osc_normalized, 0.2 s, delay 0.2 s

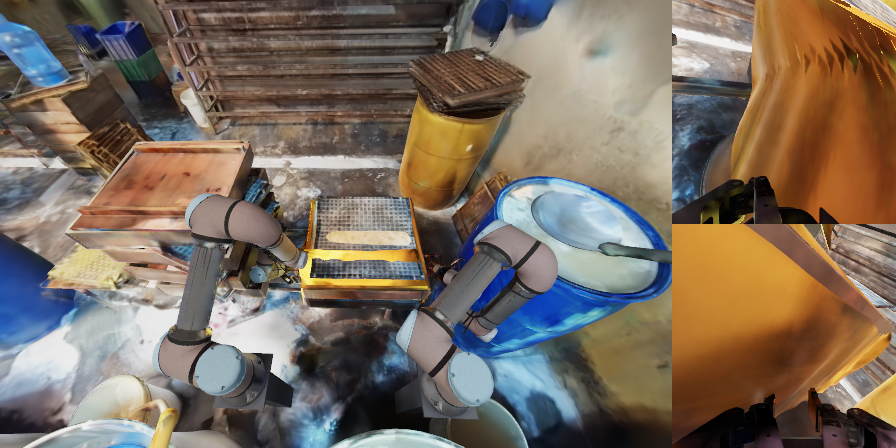R 584 -395 565, 75 51 -41, 66 -55 52, 36. L 570 225 546, 59 -50 -63, -33 -87 37, 36. Camera -109 -3 1724, 62 4 -78, 4 -100 -2

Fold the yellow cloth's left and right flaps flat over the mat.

[0.004, -0.054, 0.014, 0.014, 0.033, -0.057, 0.18, 0.003, 0.029, 0.020, 0.151, -0.134, -0.046, 0.17]
